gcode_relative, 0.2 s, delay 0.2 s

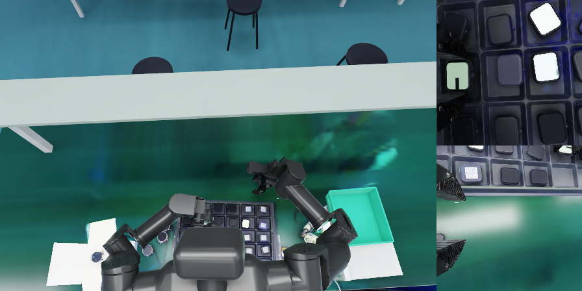R 407 -219 79, -2 37 -93, 98 -17 -9, 53. L 267 45 25, -1 -1 -100, 15 99 -1, 43. Camera 30 -19 1410, 42 -2 -91, -7 -100 -1

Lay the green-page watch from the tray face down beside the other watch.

T1 G91 G1 X-13.2 Y19.9 Z18.5 A9.3 B0.3 C0.6 S52.7
T2 G91 G1 X5.3 Y-8.2 Z25.3 A-11.4 B1.5 C2.6 S32.2
